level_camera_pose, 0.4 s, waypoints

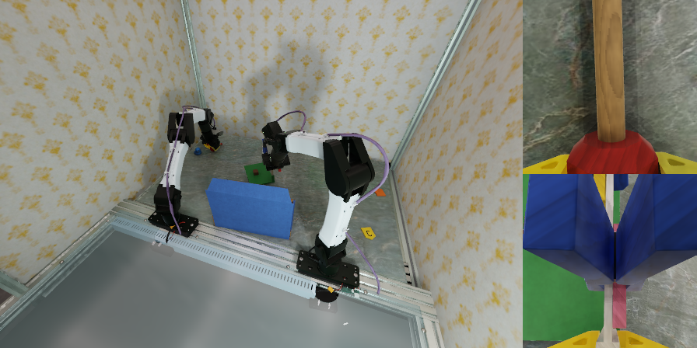R 46 550 717, -12 83 54, 97 -3 26, 8. L -292 684 1074, 10 98 18, 88 -1 -48, 33. Camera 710, 0 64 77, 100 0 0
R512638429488583554597497526008 L427671519510598518588499452033

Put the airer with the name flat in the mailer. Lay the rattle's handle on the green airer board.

R509625420456578545571499571000 L427672518510598517588499452000
